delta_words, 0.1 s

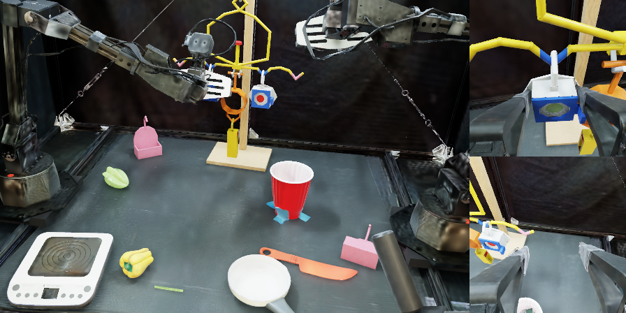R 201 233 935, 2 45 89, 100 -8 2, 54. L -50 368 1058, 21 25 95, 98 1 -22, 45. Camera 618, 2 47 88, 100 -4 0

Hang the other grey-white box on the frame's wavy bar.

R right 0 tipaway 0 close 1 L right 5 down 2 tipright 1 close 45
